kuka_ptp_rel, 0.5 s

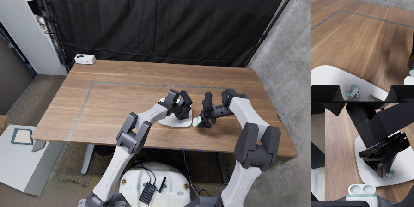R joints -7 117 95 -62 -47 -80, 411 -205 101, 16 72 -68, 97 -24 -3, 58. L joints -31 145 114 -8 34 19, 493 -146 31, 26 -82 -51, -94 -34 7, 25. Camera -54 44 826, 62 0 -78, 4 -100 3

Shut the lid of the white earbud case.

R: GRIP(48.1)
L: PTP_REL {A1 1.26, A2 1.17, A3 0.60, A4 -5.78, A5 16.22, A6 11.54}
L: GRIP(17.2)
